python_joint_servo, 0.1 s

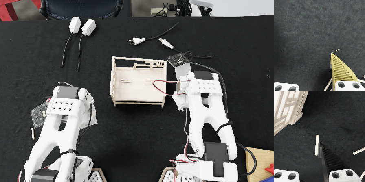R joints 6 -10 24 73 -61, 182 -138 62, 6 0 -100, 37 -93 2, 3. L joints 5 -29 35 81 28, 154 106 75, 5 0 -100, 94 33 4, 17. Camera -10 -7 545, 43 -1 -90, -1 -100 0
right.servo_j([0.102, -0.176, 0.414, 1.274, -1.062])
right.gripper.move(0.003)
left.servo_j([0.082, -0.500, 0.610, 1.411, 0.492])
left.gripper.move(0.017)

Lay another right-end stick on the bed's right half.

right.servo_j([-0.030, -0.307, 0.488, 1.311, -0.822])
right.gripper.move(0.000)
left.servo_j([-0.337, -0.381, 0.633, 1.298, 0.177])
left.gripper.move(0.018)
